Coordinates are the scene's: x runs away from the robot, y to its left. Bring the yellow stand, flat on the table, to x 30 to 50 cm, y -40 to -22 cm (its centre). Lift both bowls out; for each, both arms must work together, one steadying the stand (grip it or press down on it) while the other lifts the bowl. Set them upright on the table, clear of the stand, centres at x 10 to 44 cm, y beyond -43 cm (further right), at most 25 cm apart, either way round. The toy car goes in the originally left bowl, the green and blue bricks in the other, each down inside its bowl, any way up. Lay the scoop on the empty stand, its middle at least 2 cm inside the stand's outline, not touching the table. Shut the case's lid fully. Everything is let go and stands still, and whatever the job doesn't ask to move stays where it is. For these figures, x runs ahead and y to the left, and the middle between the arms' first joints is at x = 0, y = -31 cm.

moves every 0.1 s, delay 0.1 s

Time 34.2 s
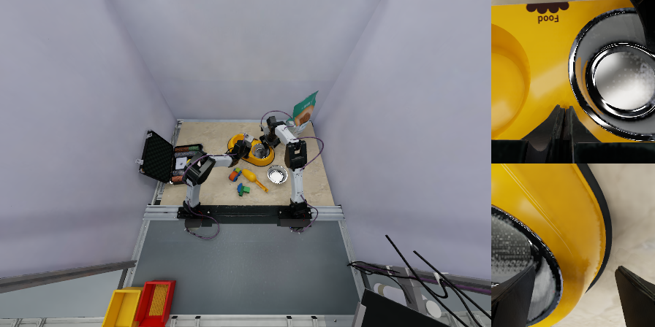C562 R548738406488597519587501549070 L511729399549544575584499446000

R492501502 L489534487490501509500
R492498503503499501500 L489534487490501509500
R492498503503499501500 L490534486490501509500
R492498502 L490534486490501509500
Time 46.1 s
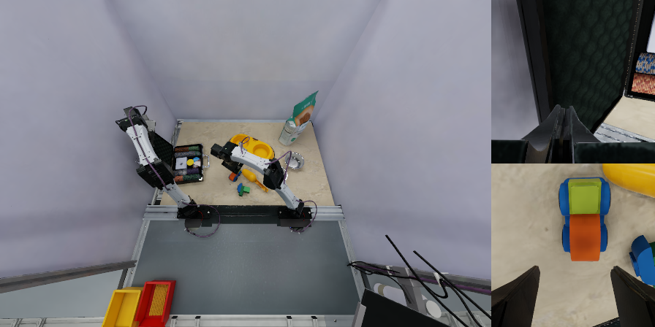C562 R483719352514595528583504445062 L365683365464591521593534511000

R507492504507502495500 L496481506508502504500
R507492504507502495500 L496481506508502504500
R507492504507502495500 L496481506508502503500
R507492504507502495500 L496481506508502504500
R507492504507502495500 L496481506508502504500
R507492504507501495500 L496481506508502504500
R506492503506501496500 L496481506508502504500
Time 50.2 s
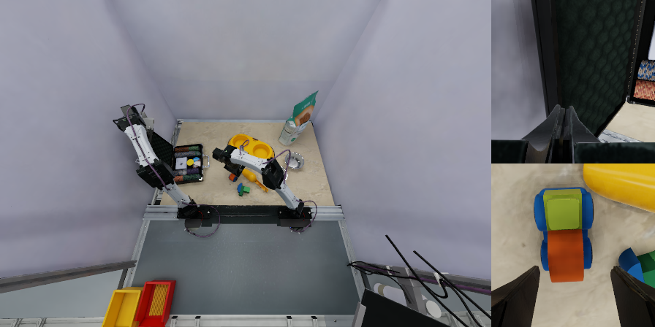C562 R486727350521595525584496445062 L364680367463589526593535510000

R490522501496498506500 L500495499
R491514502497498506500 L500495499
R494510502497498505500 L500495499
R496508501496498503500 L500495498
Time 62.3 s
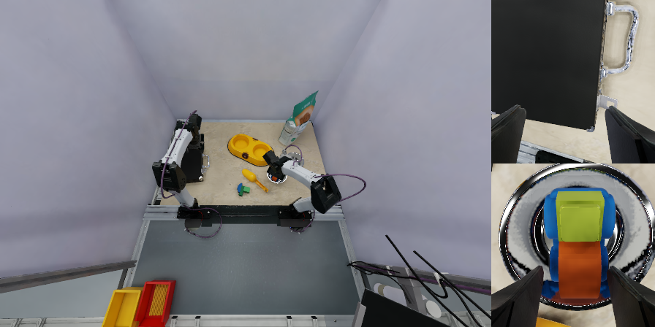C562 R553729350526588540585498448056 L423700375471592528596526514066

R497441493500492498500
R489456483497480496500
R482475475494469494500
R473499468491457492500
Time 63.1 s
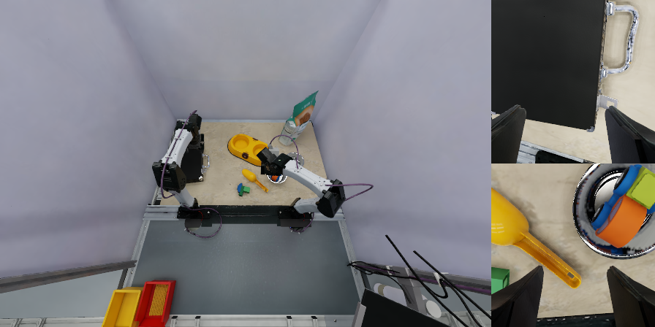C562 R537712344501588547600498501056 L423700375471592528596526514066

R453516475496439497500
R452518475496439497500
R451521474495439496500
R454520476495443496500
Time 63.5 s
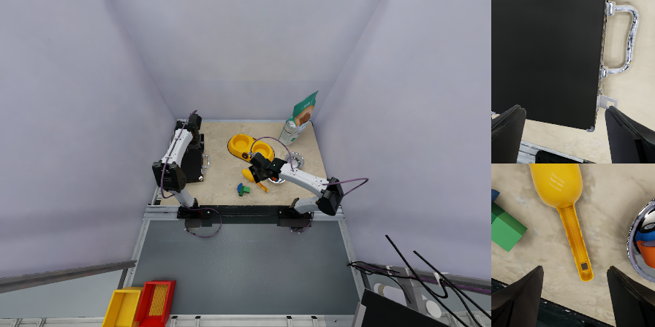C562 R525713337480590539587497549056 L423700375471592528596526514066

R456515478496446498500
R460507483498454501500
R463502487499460503500
R472501490499470503500
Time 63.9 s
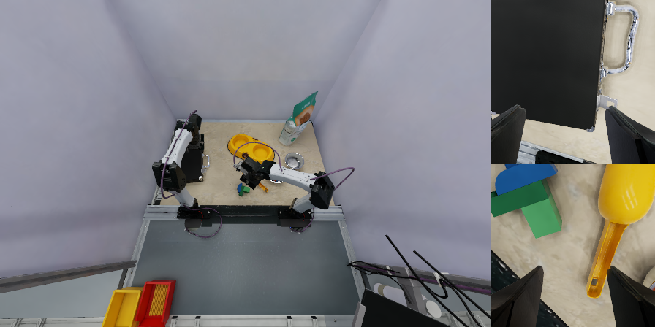C562 R513720330469593519548498588056 L423700375471592528596526514066

R478502492499477502500
R486502494499485502500
R490501495499490502500
R492500496499494502500
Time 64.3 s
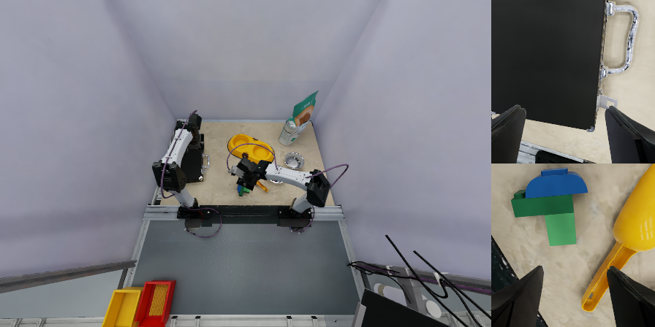C562 R508720328466593512530498595056 L423700375471592528596526514066

R493500497499496502500
R493500498499497502500
R493500498499497502500
R493500498499497502500
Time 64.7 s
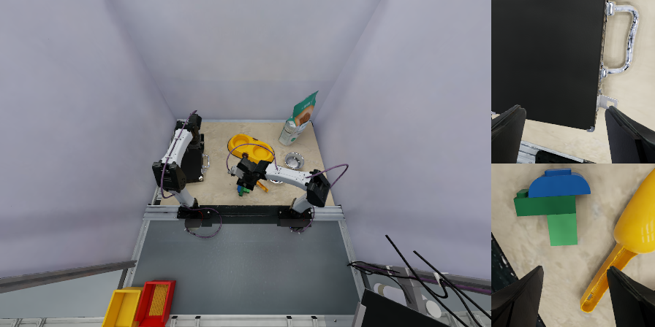C562 R508720328465593511528499596056 L423700375471592528596526514066

R493500498499498502500
R493500498499498502500
R494500498
R494500498
R494500498
R494500498
R494500498
R494500498
R495500499
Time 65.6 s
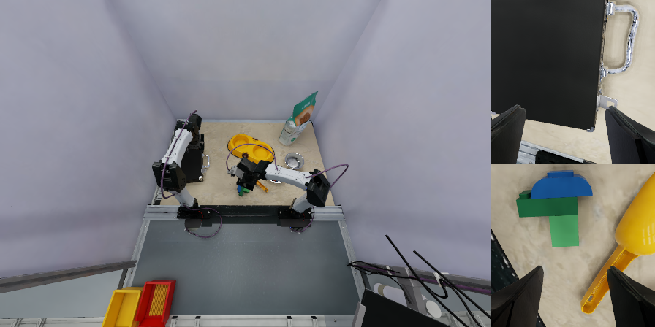C562 R508720328464593510527499596056 L423700375471592528596526514066

R497500499
R498500499
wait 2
R499511497499499496500
R500523495498498493500
R501539493497498489500
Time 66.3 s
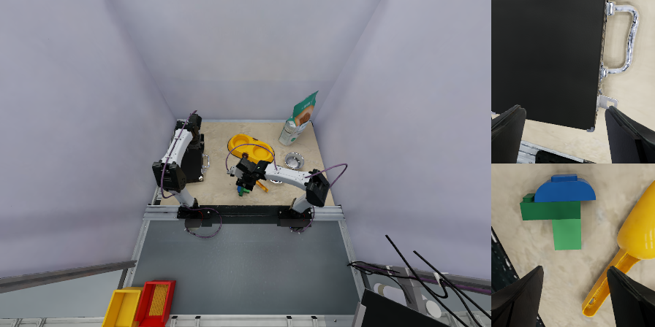C562 R506721327464593509525500597056 L423700375471592528596526514066

R503549493498498488500
R505548495499499490500
R508547497500500492500
R510536499501501495500
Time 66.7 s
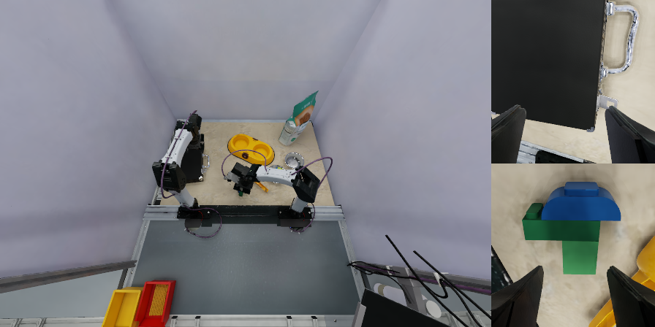C562 R504731325471596504522502598056 L423700375471592528596526514066

R509528501502501497500
R508518501502501498500
R508512501502501497500
R510510501501501496500
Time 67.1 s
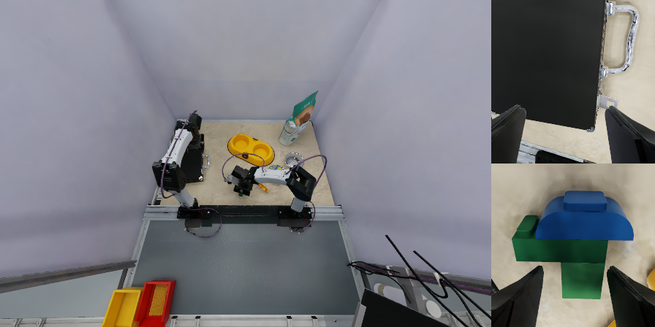C562 R504739325472596504522502598056 L423700375471592528596526514066

R512510500501501495500
R513509499501501495500
R513509499501501495500
R513509499501501495500
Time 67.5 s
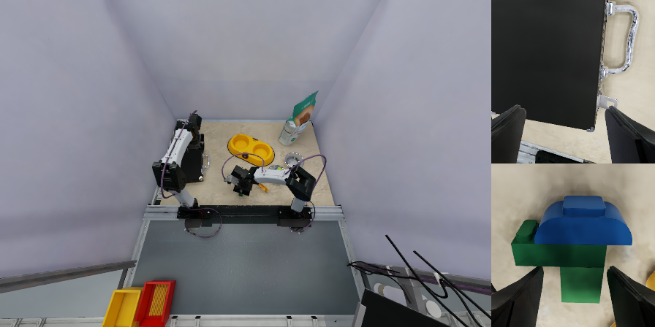C562 R504739325472596504522502598056 L423700375471592528596526514066

R513509499501501495500
R513509499501501495500
R513509499501501495500
R512508499501501495500
R509505499500501497500
R505503499
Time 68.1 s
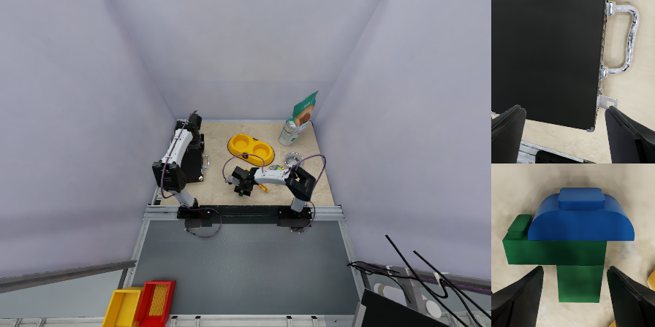C562 R506741325474597505522501598056 L423700375471592528596526514066

R504501499
R503501499
R502500500
R502500500
R502500500
R502500500
R502500500
R502500500
R502500500
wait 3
R501499499500500500460
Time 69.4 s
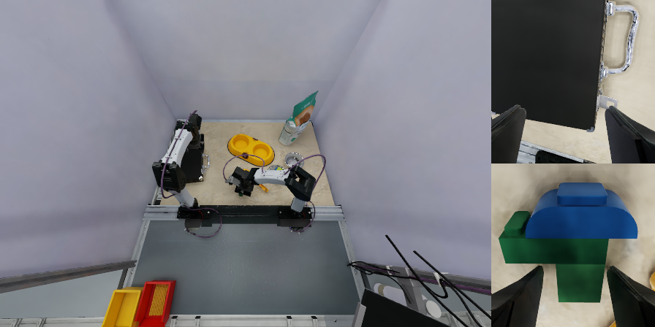C562 R507742325475597505522501597056 L423700375471592528596526514066

R501500499500500500460
R501499499500500500460
R500499500500500500469
R500499500500500500469
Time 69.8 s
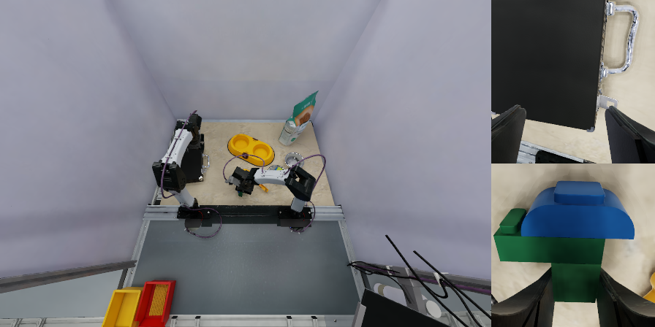C562 R507742325476597505522501597032 L423700375471592528596526514066

R500499500500500500469
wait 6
R500487500
R500474500
R501454501
R499435503
R508428510502502503490
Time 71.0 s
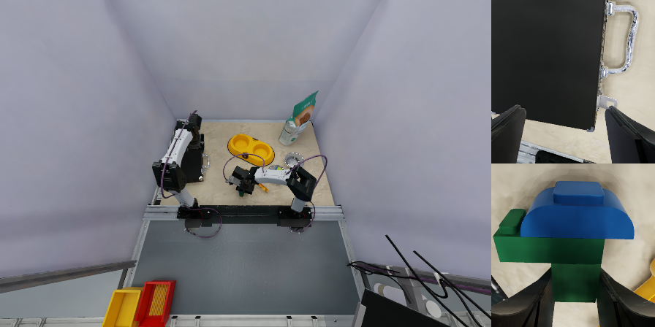C562 R508737324478597504522501597032 L423700375471592528596526514066

R522433514501503502490
R544455522500505499490
R556472528498506497490
R566485533498506498490
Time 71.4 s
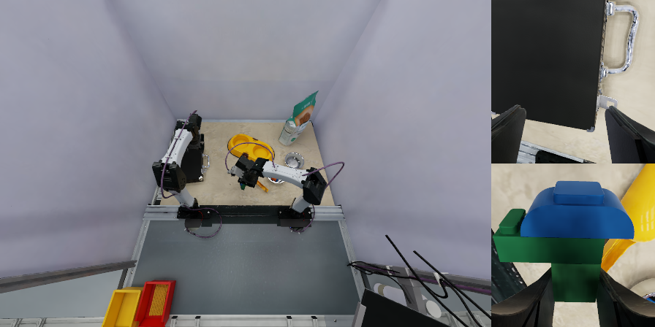C562 R513719330475596508528499596032 L423700375471592528596526514066

R571493535498505499490
R575498534498505500490
R574499534498503500490
R570499534498502501490
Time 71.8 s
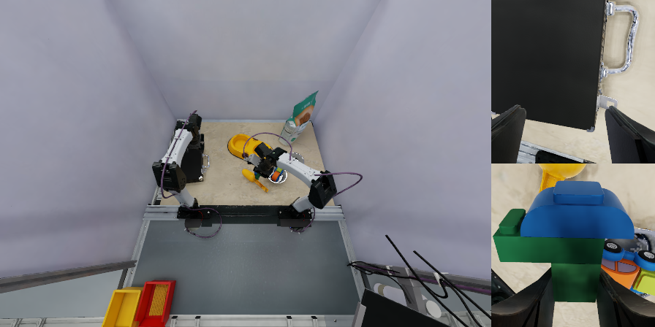C562 R533717342478597512539498592032 L423700375471592528596526514066

R569499535498501502490
R568499536498501503490
R566499539498500503490
R563497543499500504490
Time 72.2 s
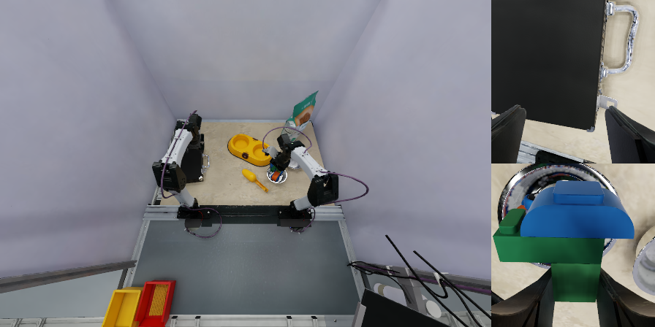C562 R558717354481597513550498586032 L423700375471592528596526514066

R561496545501500504490
R556495540501500504490
R550495536501500504490
R540501530501499505490
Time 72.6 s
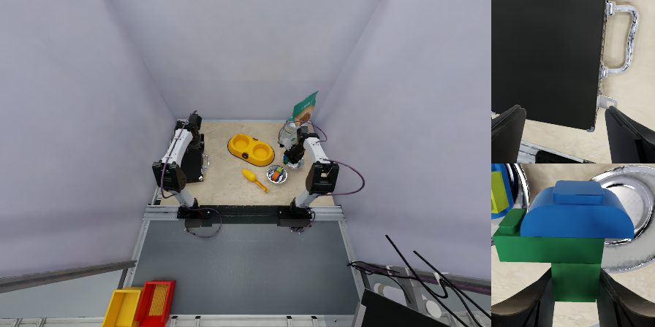C562 R581718368483598513557499582032 L423700375471592528596526514066

R533506526501499505490
R519521517500499505490
R508532512501498504490
R499538509502498504490
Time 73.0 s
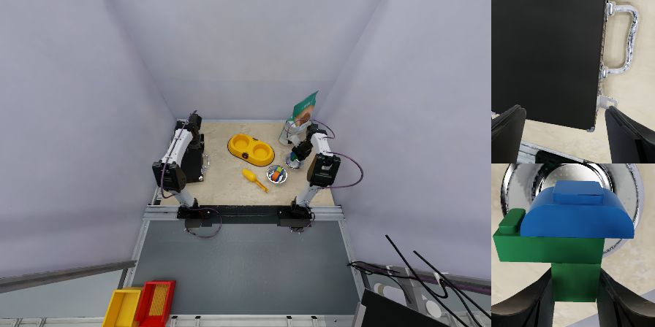C562 R595721376483598513560500580032 L423700375471592528596526514066

R494543506502498504490
R494538507503499504490
R494533509503499504490
R495524510504499504490
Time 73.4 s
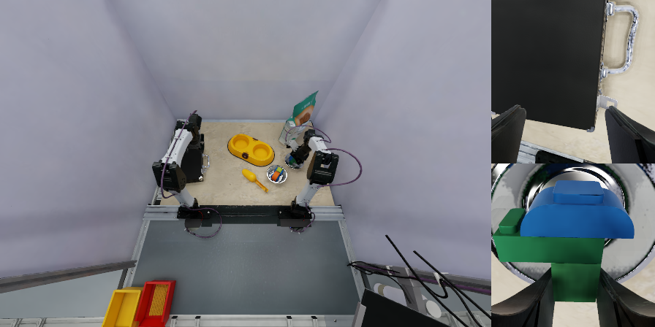C562 R595733375482598511559502581032 L423700375471592528596526514066

R495520510504499504490
R494515508503499504490
R494510506502499504490
R494506505502499504490
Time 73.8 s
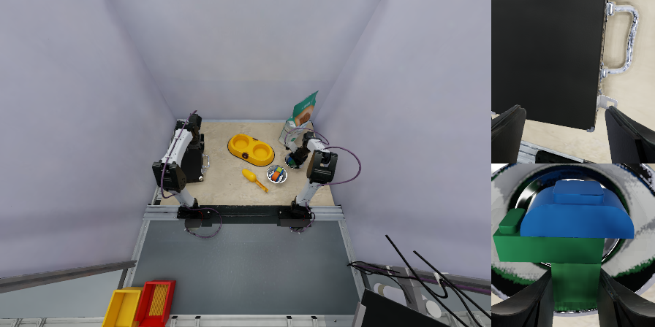C562 R595737376483598513559500581032 L423700375471592528596526514066

R493505503501499504490
R493505502501499504490
R493505502500499505490
R493505501500499505490
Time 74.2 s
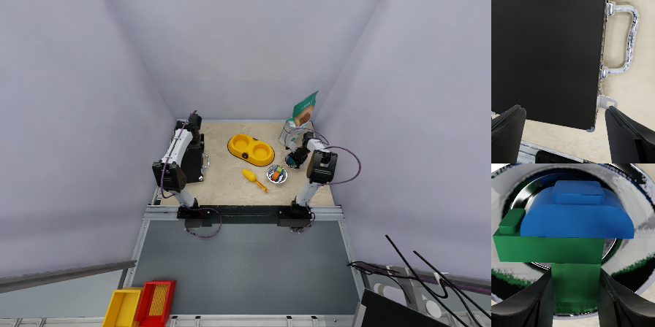C562 R595738377483598514559499581032 L423700375471592528596526514066

R493504502500499505490
R493504502500499504490
R493504502500499504490
R493504502500499504490
R494504501500499504490
R494504501500499504490
R494504501500499504490
R494503502500499504490
R495503501500499503490
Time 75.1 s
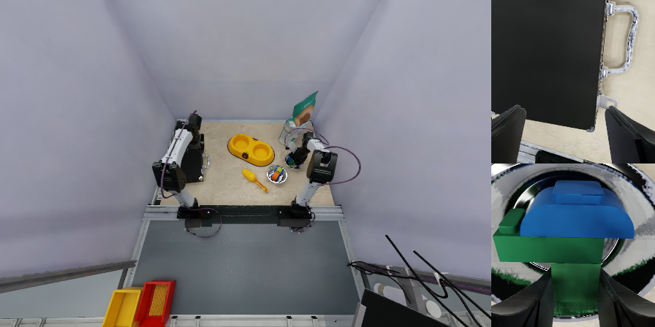C562 R595738377482597514559499581032 L423700375471592528596526514066

R495503501500499503490
R495503501500499503490
R496503501500499503490
R495503502500499503490
R495503501500499503490
R495503502500499503490
R496502502501499503490
R496502502501499503490
R495502501500499503490
R495502501500499503527
R495502501500499503527
R495502501500499503526
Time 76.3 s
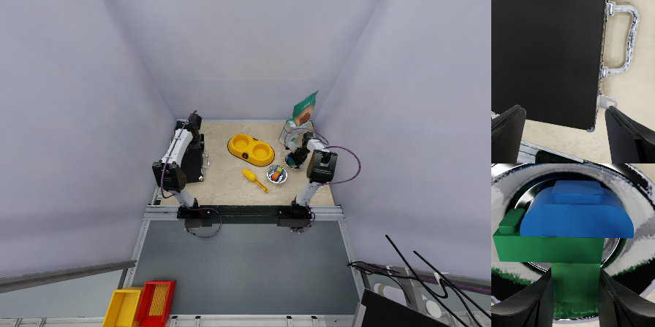C562 R595738377482597514559500581044 L423700375471592528596526514066

R496502501500499503500
R496502501
R498502501
R498501501
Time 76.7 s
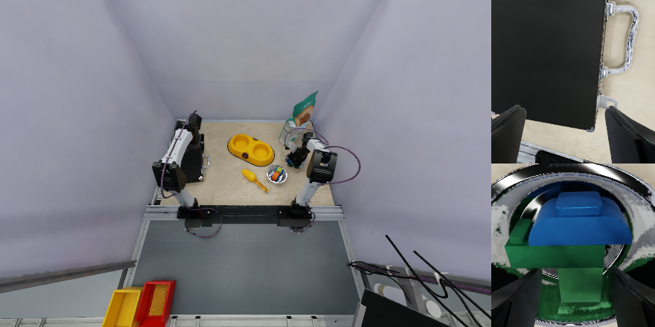C562 R594738377480597514559501581058 L423700375471592528596526514066

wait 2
R499489501
R499476501
R499456501
R499437502
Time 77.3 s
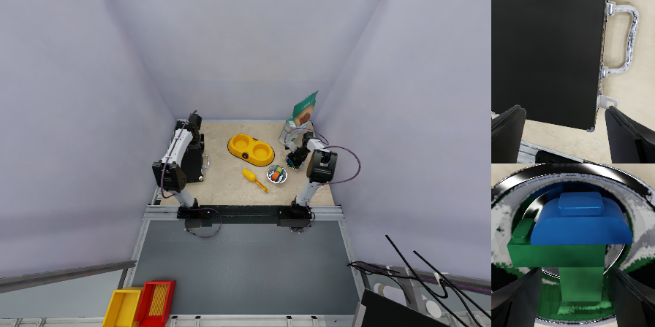C562 R594737377479597513559501581058 L423700375471592528596526514066

R495429498
R489428491502500501500
R474443478501501502500
R461459470500503504500
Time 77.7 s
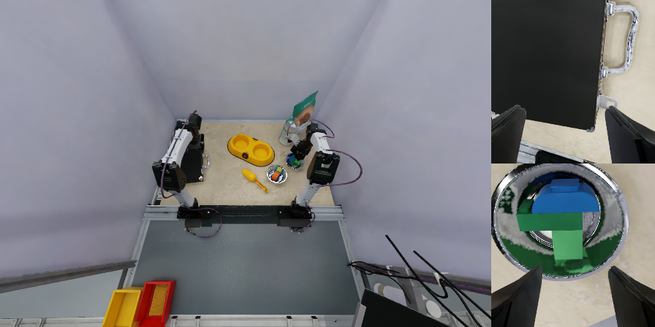C562 R594720379480597516558498581058 L423700375471592528596526514066

R445477464501504505500
R437493459501506506500
R431503457502509507500
R428504463505511507500
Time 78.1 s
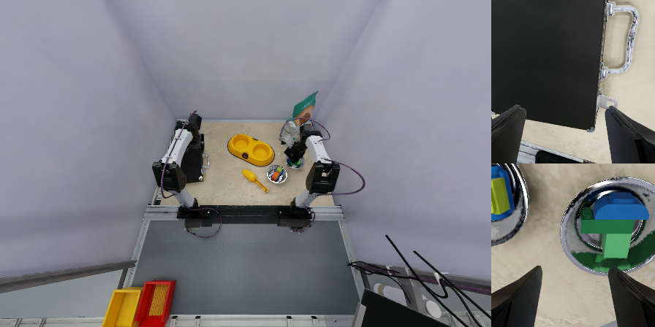C562 R578714368477596515557501582058 L423700375471592528596526514066

R426503468508513507500
R426503471509514507500
R429504473509515507500
R432504475509517506500
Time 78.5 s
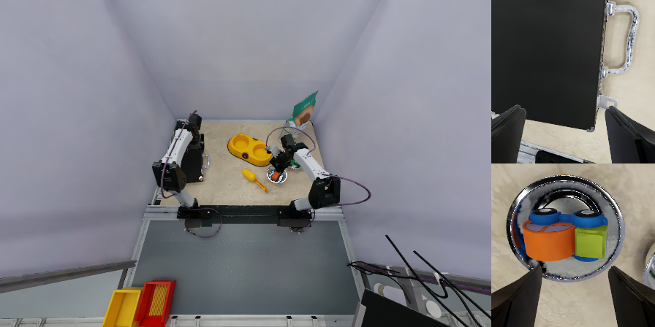C562 R554717353471594518557502582058 L423700375471592528596526514066

R439504480508517506500
R444503485508518506500
R455501491508517505500
R463500495509517505500
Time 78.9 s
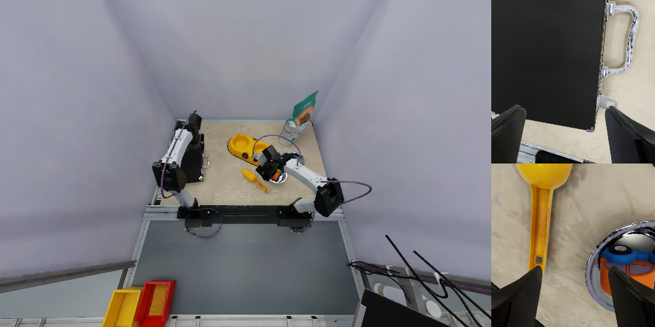C562 R534720342467592521560503580058 L423700375471592528596526514066

R473499500508515504500
R482499504507513503500
R490498508506511503500
R495499509505509502500
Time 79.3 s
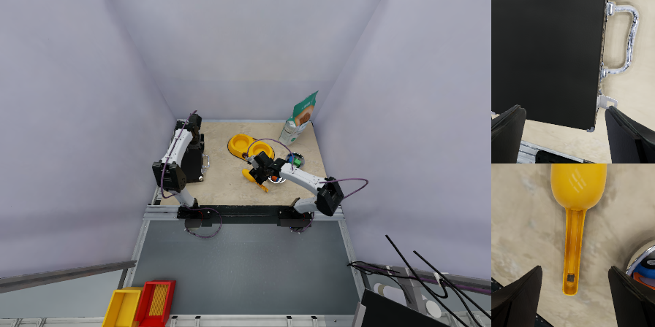C562 R525721338466590526565502576058 L423700375471592528596526514066

R498499509504507501500
R499500508504506500500
R500500508504505500500
R500500508504505500500
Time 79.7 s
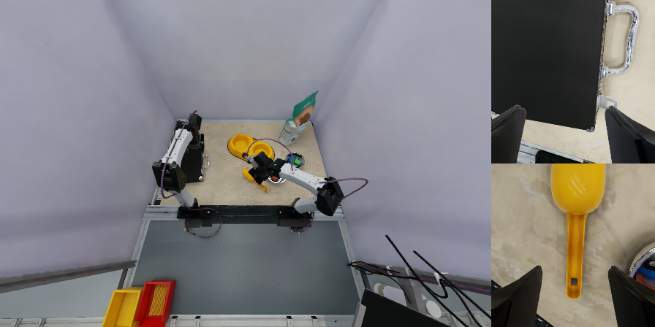C562 R524721338466590528568503574058 L423700375471592528596526514066

R500499507504505500500
R500499508504505500500
R500499508504504500500
R500499507504504500500
R500499507504504500500
R500499507504504500500
R500499507504504500500
R500499507504504500500
